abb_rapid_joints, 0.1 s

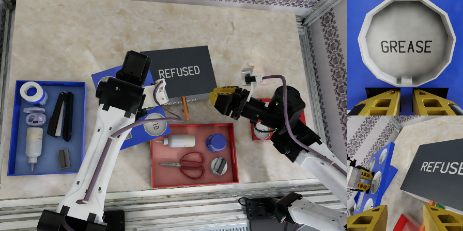R joints 25 82 52 6 -31 30, 350 -47 222, 50 79 -35, 50 -60 -63, 33. L joints -16 97 88 -68 2 54, 336 182 167, 19 -10 -98, -94 -30 -16, 10. Camera 153 202 860, 20 -19 -96, -5 -98 19
T_ROB_R: MoveAbsJ [24.9,82.1,52.2,6.2,-30.8,30.0], vmax, fine, tool0;
T_ROB_R: g_MoveTo 33.5;
T_ROB_L: MoveAbsJ [-16.5,97.1,88.4,-68.4,2.4,53.7], vmax, fine, tool0;
T_ROB_L: g_MoveTo 9.8;

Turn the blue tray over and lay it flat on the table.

T_ROB_R: MoveAbsJ [30.1,80.3,50.5,0.1,-20.2,29.2], vmax, fine, tool0;
T_ROB_R: g_MoveTo 34.4;
T_ROB_L: MoveAbsJ [-14.5,92.8,78.9,-66.3,2.9,61.6], vmax, fine, tool0;
T_ROB_L: g_MoveTo 0.0;
